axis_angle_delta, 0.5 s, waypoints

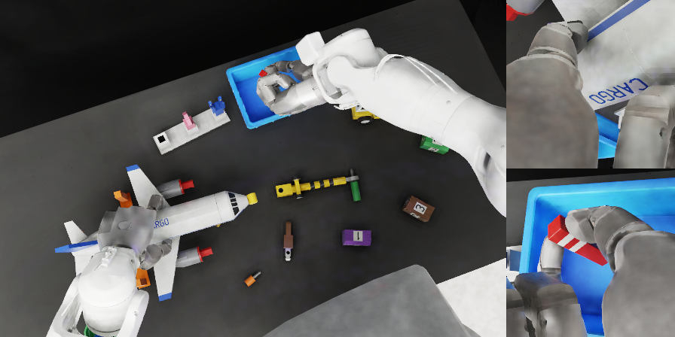R 601 -92 100, 83 35 -43, 51 -79 34, 11, tips -37 -89 191, -35 -105 191, -19 -80 96, 0 -82 92, 20 -88 81. L 387 198 92, -1 -14 -99, 100 -5 0, 53, tips -48 71 199, -48 136 200, -17 78 100, 1 80 93, 21 83 84. Camera 256 60 998, 19 -7 -98, -35 -94 0

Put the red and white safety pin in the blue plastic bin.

right position: 1.3 -2.2 -0.6; rotation: 0.32 0.29 -0.90 6.6; gripper: 0.0; thumb: 0.0 0.0 0.0; index: 0.0 -0.1 0.0
left position: 0.0 0.0 0.0; gripper: 1.0
